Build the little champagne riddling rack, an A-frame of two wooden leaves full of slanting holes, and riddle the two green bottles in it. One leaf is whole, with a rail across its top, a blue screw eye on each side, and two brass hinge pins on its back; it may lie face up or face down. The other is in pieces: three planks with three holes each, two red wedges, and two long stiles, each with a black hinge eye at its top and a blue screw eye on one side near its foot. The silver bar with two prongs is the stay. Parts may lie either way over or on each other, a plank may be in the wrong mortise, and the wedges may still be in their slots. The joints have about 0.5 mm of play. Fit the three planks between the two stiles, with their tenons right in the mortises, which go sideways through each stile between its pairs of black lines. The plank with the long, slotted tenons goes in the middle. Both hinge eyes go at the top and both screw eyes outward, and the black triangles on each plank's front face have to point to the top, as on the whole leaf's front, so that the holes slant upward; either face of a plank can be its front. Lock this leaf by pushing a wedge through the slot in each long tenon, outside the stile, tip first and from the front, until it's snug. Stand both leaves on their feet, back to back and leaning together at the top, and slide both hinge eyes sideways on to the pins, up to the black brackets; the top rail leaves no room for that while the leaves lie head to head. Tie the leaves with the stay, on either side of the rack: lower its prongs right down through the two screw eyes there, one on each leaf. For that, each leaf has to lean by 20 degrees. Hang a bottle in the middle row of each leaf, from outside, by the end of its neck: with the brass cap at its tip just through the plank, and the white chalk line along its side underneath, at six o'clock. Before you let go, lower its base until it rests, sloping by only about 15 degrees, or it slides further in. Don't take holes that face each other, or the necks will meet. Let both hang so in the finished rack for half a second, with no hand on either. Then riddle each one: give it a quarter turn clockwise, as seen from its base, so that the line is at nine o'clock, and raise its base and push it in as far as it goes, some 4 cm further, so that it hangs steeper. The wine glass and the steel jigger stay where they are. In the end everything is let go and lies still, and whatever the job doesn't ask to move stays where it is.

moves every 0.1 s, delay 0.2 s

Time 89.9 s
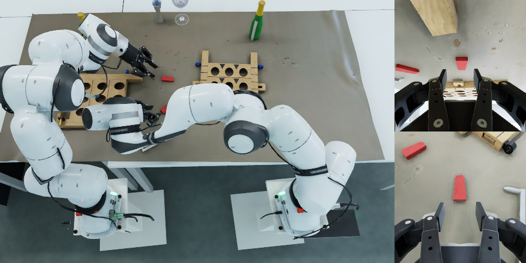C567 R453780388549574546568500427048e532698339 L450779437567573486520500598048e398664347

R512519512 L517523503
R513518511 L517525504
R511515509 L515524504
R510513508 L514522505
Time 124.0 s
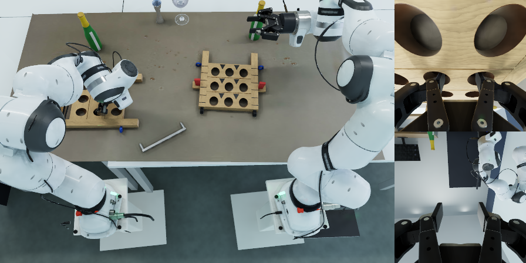C567 R544721449401493490510500401054e616668353 L387790399442581500500500400054e395653318

L501497502
L501497502
L501498501
hold
hold
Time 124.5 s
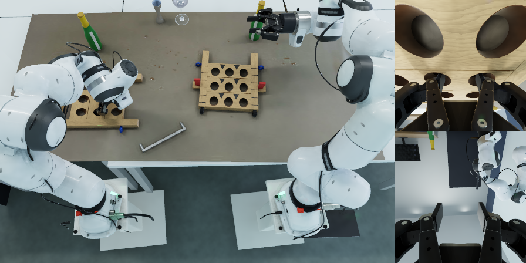C567 R544721449401493490510500401054e616668353 L387789399442581500500501400054e395653318

hold
L500499499499500500460
L500499499499500500460
L500499499499500500460
L500499499499500500462
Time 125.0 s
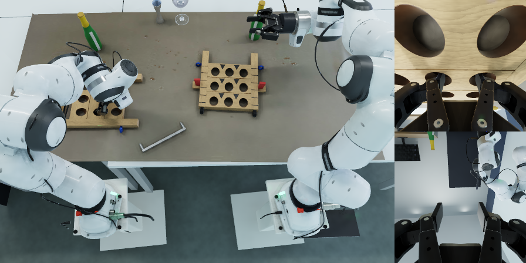C567 R543721449401493490510500401054e616668353 L387789400442581500500501400038e395653318

L500499499499500500467
L500499499499500500467
L500499499499500500467
hold
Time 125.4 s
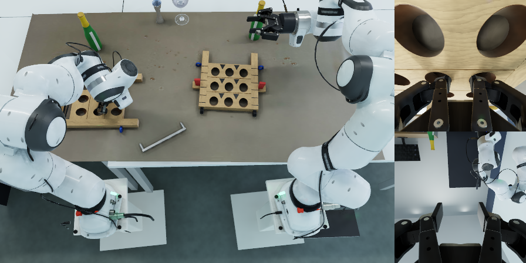C567 R543721449401492490510500401054e616668353 L387789400442581500500500400033e395653318

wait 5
L500495499
L500491499
L501480499
L501469499
L503449500502498499490
L505431503504498498490
L509411506507496496490
